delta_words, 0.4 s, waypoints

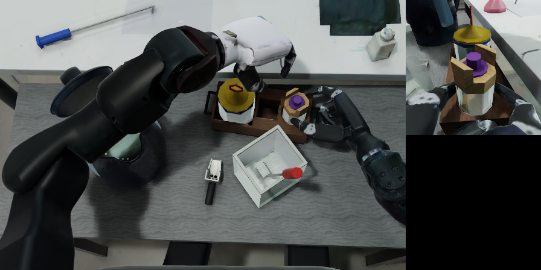R 106 863 330, -92 32 23, 25 4 97, 41, tips -1 95 168, -4 157 182, -10 98 117, -31 99 119, -48 100 120. L 56 746 338, 11 98 -16, 83 0 56, 28, tips -7 109 158, -6 164 167, 8 110 110, 33 113 109, 41 115 111. Camera 849, -8 95 31, 100 8 0

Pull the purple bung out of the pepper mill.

R right 1 down 2 tipaway 0 close 41t500500500 L right 41 down 42 near 3 tipnear 1 cw 3 close 1m500500500
